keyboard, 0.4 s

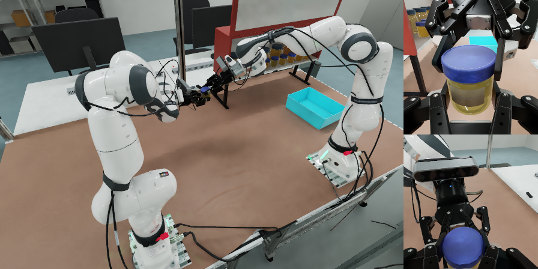R 17 616 997, -84 50 -20, -22 2 98, 56. L 29 655 999, 87 19 45, 46 -1 -89, 53. Camera 950, 0 69 73, 100 -1 0

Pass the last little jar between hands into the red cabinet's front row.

R> x40 L> d1 r1 x41
